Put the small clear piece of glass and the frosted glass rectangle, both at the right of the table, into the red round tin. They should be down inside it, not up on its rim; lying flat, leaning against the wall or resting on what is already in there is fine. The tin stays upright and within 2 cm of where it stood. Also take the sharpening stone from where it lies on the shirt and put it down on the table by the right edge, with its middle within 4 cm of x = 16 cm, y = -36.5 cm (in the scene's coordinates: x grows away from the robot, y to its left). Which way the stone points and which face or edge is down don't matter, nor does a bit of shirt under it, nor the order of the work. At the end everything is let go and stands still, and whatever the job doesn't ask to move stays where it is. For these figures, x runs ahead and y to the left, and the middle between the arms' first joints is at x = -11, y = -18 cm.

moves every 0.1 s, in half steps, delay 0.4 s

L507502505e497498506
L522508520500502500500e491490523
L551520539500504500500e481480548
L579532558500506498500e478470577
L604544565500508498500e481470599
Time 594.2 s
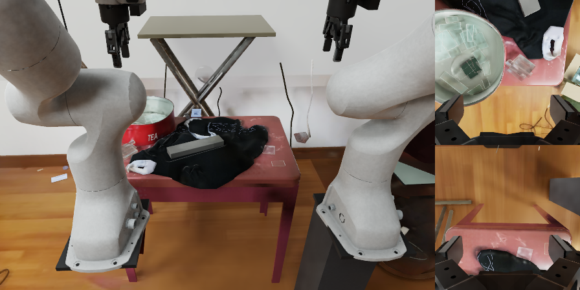C533 R586571477498600504503504400085e590488357 L430573470498600499501499400085e435486353

L628554566500510498500e491472614
L652568559500510498500e506480626
L672584547500510498500e527488634
L684596528500510498500e549500633
L692606505500510498500e570514625
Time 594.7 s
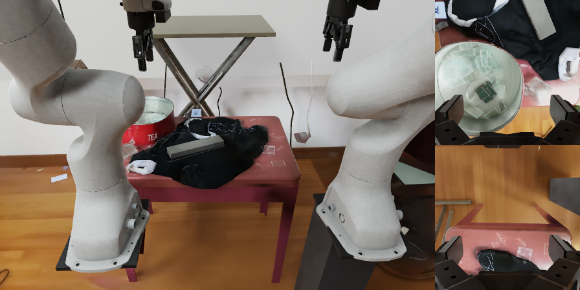C533 R586571477498600504503504400085e590488357 L449580482499600499495499400085e433482369

L691614480500510498500e587526609
L681620460500510500500e599538593
L665618443500508500500e607546570
L645612431502508500500e608550546
L619602428500506500500e594550530
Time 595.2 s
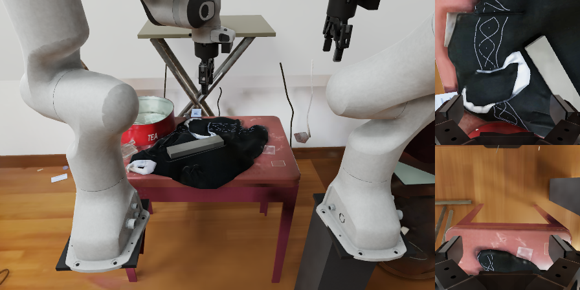C533 R586571477498600504503504400085e590488357 L496605487500600499484499401085e444482400

L586586438500504500500e576544518
L561562453500504500500e555534508
L535534472e532520502
L509510493e510506501
L499498506
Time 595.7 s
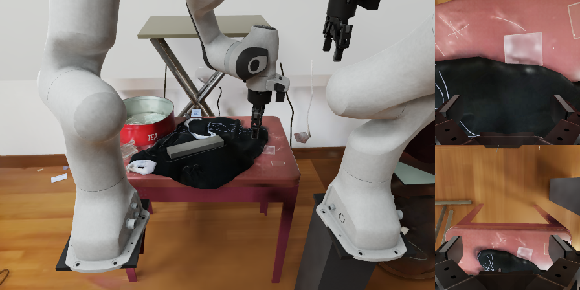C533 R586571477498600504503504400085e590488357 L535635469500600498476498403085e468493415

hold
hold
hold
L504502496500494500479
L509504493500486500479
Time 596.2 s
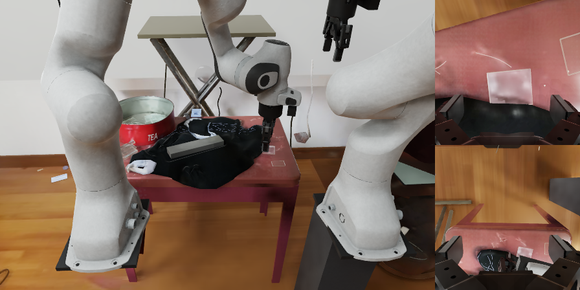C533 R586571477498600504503504400085e590488357 L541641464500600499475499403085e475497416

L511508493500484500483
L512510497500484500492
L506514501500490500500
L504514502
L502512502
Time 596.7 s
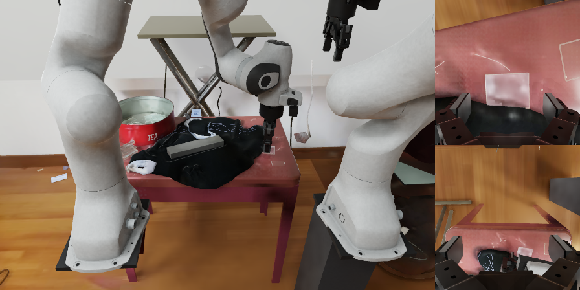C533 R586571477498600504503504400085e590488357 L542641463500600498481498402068e476497416

L502512502
L502514502
L502514502
L500500500
hold
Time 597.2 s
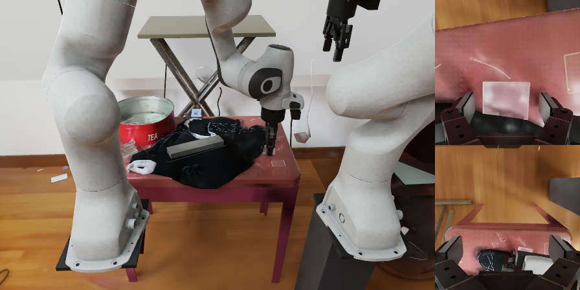C533 R586571477498600504503504400085e590488357 L543644463500600498486498401064e478499416

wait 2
L500500500500500500460
L500498500500500500460
L500498498500500500460
L499502494498500502460
L497504494498500502460
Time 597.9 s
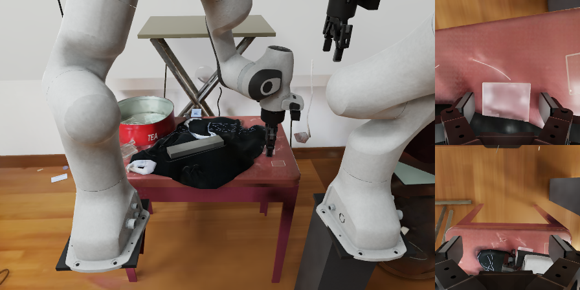C533 R586571477498600504503504400085e590488357 L543645463500600498486498401062e478499416

L498504496498500500460
L498504498500500500460
L498504498
L498504498
L498504498
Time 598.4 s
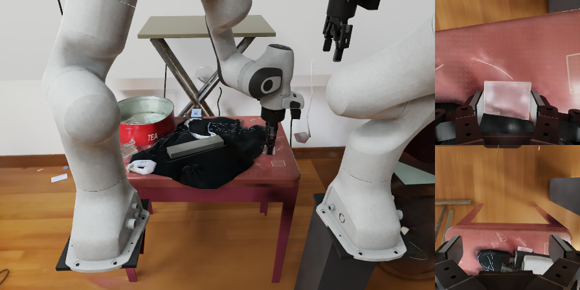C533 R586571477498600504503504400085e590488357 L543644463500600498486498401045e478499416

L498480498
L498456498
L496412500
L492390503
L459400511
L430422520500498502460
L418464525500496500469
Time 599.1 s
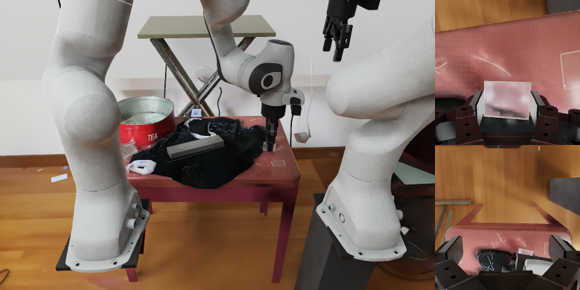C533 R586571477498600504503504400085e590488357 L543638463500600498486498401045e474496414

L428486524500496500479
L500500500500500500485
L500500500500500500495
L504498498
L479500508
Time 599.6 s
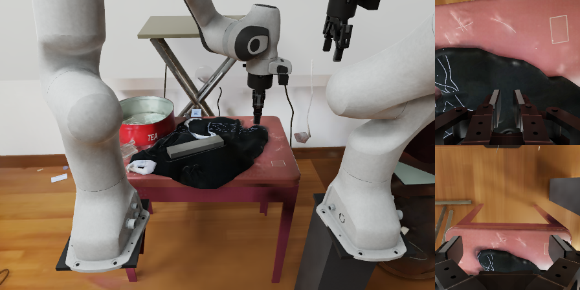C533 R586571477498600504503504400085e590488357 L530619467500600498489498401010e459486406

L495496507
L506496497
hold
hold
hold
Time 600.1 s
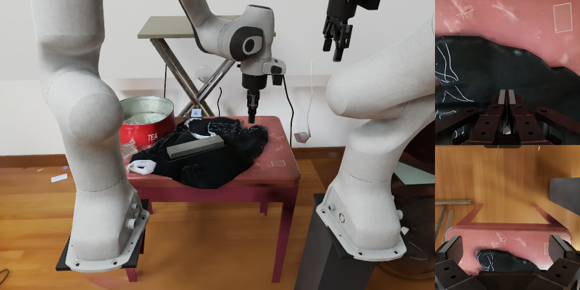C533 R586571477498600504503504400085e590488357 L527619468499600498489498401002e458486406

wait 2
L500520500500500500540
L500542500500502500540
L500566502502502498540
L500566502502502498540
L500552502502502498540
